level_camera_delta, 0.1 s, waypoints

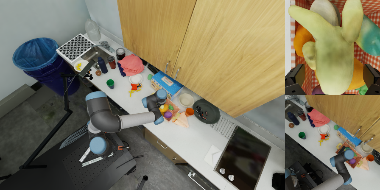R 172 1137 476, 10 99 10, 66 -14 74, 75. Camera 1272, 0 89 46, 100 0 0

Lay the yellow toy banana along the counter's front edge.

R499511500500500500499
